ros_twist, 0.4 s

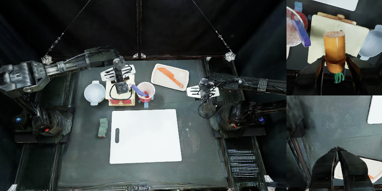R 97 -293 100, 1 0 -100, 2 100 0, 0. L 168 99 177, 0 1 -100, -26 97 1, 40. Camera -239 9 919, 40 -3 -91, -3 -100 1

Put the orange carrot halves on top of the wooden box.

right_twist: {linear: {x: 0.000, y: 0.000, z: 0.000}, angular: {x: 0.00, y: 0.00, z: 0.00}}
right_gripper: {position: 0.000}
left_twist: {linear: {x: 0.018, y: 0.010, z: -0.054}, angular: {x: 0.00, y: 0.00, z: 0.00}}
left_gripper: {position: 0.000}
